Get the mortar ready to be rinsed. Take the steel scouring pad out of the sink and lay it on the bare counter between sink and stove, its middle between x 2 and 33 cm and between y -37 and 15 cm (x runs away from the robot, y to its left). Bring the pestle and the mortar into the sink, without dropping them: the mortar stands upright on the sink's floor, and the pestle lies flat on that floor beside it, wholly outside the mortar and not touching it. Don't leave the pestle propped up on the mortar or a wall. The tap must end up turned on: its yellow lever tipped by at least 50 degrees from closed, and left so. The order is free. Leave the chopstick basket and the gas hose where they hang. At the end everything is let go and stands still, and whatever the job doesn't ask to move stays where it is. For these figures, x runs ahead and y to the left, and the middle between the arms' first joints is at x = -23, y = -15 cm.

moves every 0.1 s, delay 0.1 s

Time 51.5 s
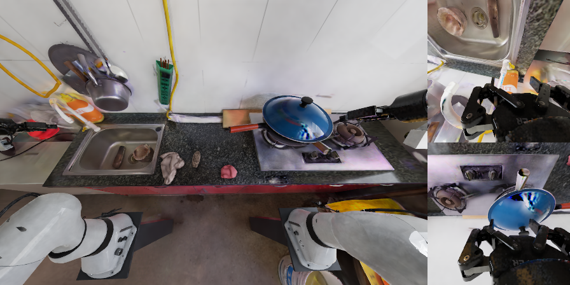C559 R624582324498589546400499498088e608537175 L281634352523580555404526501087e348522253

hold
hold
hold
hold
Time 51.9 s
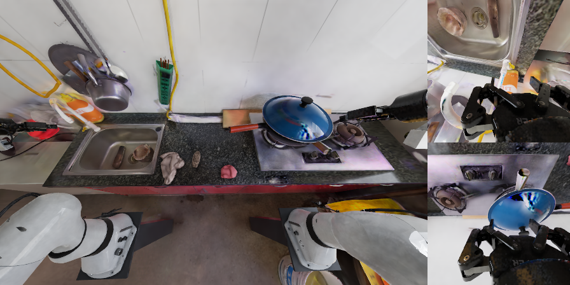C559 R624582324498589546400499498088e608537175 L281634352523580555404526501087e348522253

hold
hold
hold
hold
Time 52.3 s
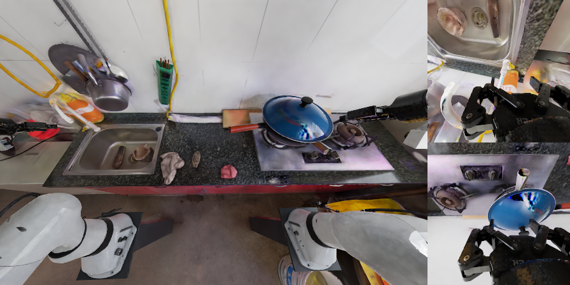C559 R624582324498589546400499498088e608537175 L281634352523580555404526501087e348522253

hold
hold
hold
hold
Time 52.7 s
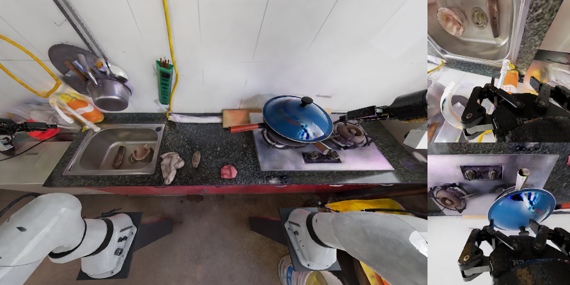C559 R624582324498589546400499498088e608537175 L281634352523580555404526501087e348522253

done
